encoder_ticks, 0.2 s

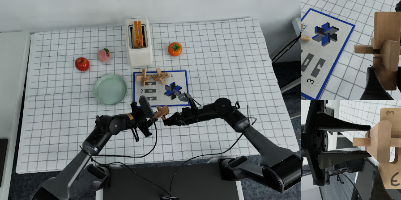R joints 23 80 -48 71 61 -26, 193 -16 208, -8 87 -49, 17 -48 -86, 28. L joints -34 70 -52 -36 43 52, 216 46 214, 23 -64 -73, -93 -38 4, 28. Camera 42 58 974, 31 -1 -95, -6 -100 -1
2308,2963,1506,2860,2739,1751,28,1665,2843,1459,1639,2539,2639,28

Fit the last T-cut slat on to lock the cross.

2308,2963,1507,2860,2739,1751,0,1657,2858,1447,1658,2543,2633,1
